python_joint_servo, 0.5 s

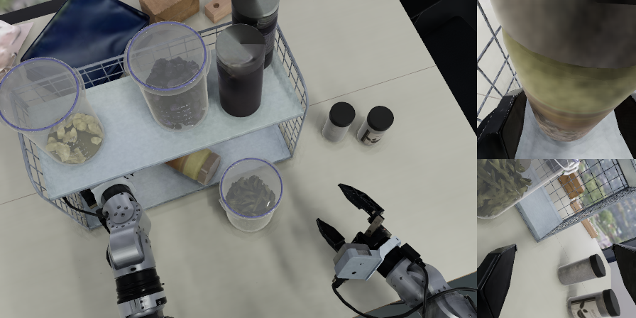R joints 31 -60 -7 -32 -2 -4 -1, 254 -195 114, 91 35 -22, 38 -47 80, 75. L joints -55 0 15 36 -3 34 19, 472 150 60, 85 22 -49, 24 -97 -1, 62. Camera 128 7 846, 32 -11 -94, -32 -95 0
right.servo_j([0.533, -1.054, -0.122, -0.552, -0.030, -0.074, -0.015])
right.gripper.move(0.075)
left.servo_j([-0.966, 0.008, 0.259, 0.634, -0.046, 0.591, 0.339])
left.gripper.move(0.062)

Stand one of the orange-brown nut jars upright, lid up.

right.gripper.move(0.076)
left.servo_j([-0.961, 0.009, 0.246, 0.637, -0.047, 0.590, 0.326])
left.gripper.move(0.048)
